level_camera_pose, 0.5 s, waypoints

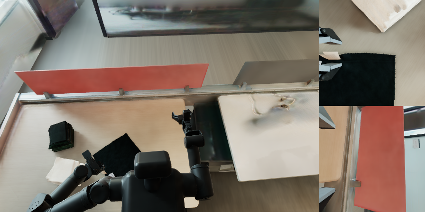R 151 1173 682, -20 28 94, 98 2 21, 107. L -440 1340 279, -9 99 11, 77 1 63, 41. Camera 1402, 0 85 52, 100 0 0
R538793420480528594598502521107 L390835320491599511577501563041

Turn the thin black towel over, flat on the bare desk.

L392840319491599510577501563042
